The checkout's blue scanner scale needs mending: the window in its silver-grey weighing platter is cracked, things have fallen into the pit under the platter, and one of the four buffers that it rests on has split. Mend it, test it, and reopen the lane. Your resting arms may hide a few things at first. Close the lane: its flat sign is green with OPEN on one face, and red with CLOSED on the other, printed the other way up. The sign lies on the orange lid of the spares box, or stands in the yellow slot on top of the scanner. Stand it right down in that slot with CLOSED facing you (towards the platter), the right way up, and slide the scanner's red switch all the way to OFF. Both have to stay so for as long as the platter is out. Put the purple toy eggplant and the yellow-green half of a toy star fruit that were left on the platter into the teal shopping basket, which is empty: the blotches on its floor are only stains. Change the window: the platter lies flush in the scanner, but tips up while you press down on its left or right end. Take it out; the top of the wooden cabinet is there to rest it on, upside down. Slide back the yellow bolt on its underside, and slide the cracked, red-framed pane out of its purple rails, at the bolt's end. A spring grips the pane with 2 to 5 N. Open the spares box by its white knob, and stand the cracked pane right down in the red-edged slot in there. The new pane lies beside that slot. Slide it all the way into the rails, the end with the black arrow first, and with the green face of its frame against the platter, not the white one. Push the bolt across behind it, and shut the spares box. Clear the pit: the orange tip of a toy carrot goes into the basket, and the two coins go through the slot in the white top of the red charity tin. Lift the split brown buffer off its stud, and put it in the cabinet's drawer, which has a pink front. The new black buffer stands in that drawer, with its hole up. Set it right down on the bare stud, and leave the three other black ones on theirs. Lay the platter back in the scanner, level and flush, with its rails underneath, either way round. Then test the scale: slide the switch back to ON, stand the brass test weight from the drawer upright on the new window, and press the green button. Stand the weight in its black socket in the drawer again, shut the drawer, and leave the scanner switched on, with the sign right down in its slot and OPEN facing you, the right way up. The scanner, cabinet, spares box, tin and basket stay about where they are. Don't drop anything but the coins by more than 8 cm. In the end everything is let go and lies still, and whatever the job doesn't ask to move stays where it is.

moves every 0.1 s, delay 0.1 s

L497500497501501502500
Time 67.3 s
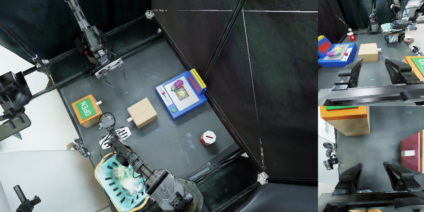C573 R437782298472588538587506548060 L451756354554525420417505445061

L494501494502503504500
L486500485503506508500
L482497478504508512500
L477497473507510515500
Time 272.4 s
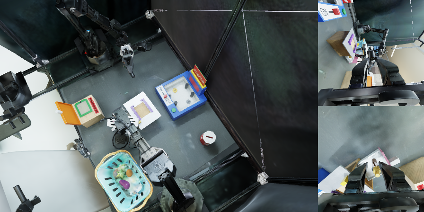C573 R457783307501599488400501502032 L464745367532500405499400499018

R496458504
R495458504503500502500
R496470504503511501500
R496480504503523499500
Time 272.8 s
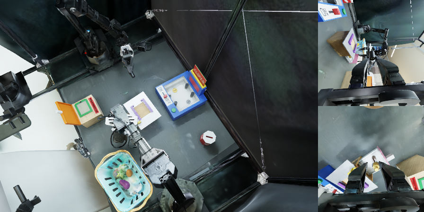C573 R456774307502599487400502507032 L464745367532500405499400499018

R497486504503539497500
R497487505503550496500
R497489505503556496500
R497491504502557495500
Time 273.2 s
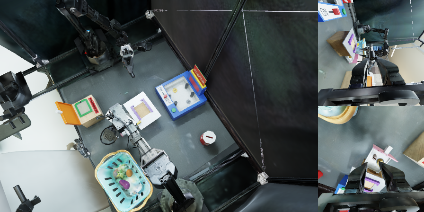C573 R456773306502599488416508554032 L464745367532500405499400499018

R497491505502557495500
R496492505502557495500
R497495504502557495500
R497495504502557495500
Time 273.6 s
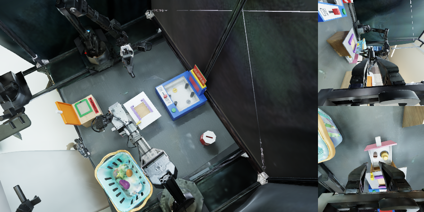C573 R455771305501599488476512596032 L464745367532500405499400499018

R497495505502557495500
R497495506502557495500
R498496506502557495500
R498495507502557495500
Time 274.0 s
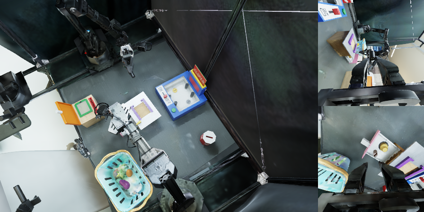C573 R453772305502599488556509582032 L464745367532500405499400499018

R499495507502557495500
R500495508502558495500
R500496508502548496500
R501495508502539497500
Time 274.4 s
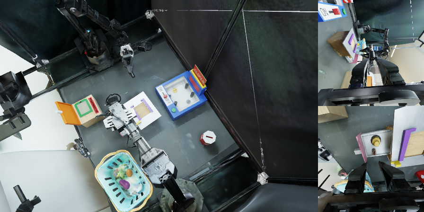C573 R452772306501599488597502526032 L464745367532500405499400499018

R504488510503522499500
R508481512503509500500
R520470522505503502500
R531459531507502502500
